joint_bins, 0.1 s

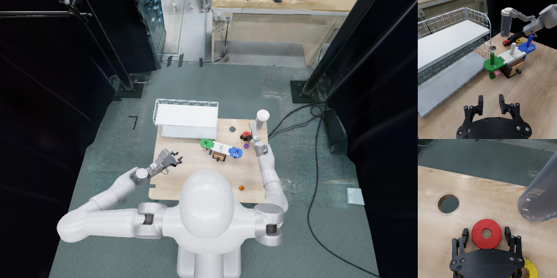R joints 27 21 -29 -49 27 23 8, 597 -252 19, 69 17 -71, 25 -97 0, 70. L joints 8 81 37 -116 -54 -7 -7, 364 195 216, 62 -63 -47, -71 -70 0, 31. Camera -17 -4 1415, 38 2 -92, 3 -100 -1

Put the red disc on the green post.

128 128 128 129 128 128 128 109 128 128 128 128 128 128 128 114
